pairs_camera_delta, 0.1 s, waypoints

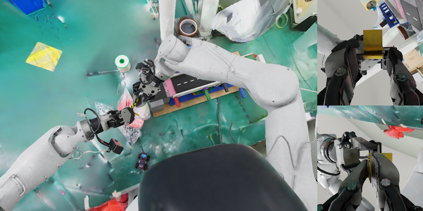R -90 -11 832, -61 65 45, 79 44 43, 4. L -109 26 830, 88 -37 29, -39 -22 89, 34. Camera 1044, 0 -22 -98

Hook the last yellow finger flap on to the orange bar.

R: position x=+0 y=+0 z=-1 rotation rx=+0.4 ry=-0.3 rz=+0.0 grip=-4 | L: position x=+0 y=+0 z=+1 rotation rx=-0.1 ry=-0.3 rz=+0.3 grip=+2
